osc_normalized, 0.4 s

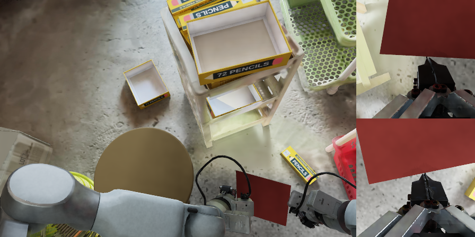R 336 -215 191, 11 30 -95, 91 -41 -2, 0. L 376 -44 191, 37 -28 -89, -92 1 -39, 0. Camera 301 3 1071, 35 17 -92, 6 -99 -16

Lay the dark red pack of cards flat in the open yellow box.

[0.112, 0.077, 0.634, 0.041, 0.003, -0.010, 1.00, 0.058, 0.109, 0.635, -0.018, -0.006, 0.001, 1.00]
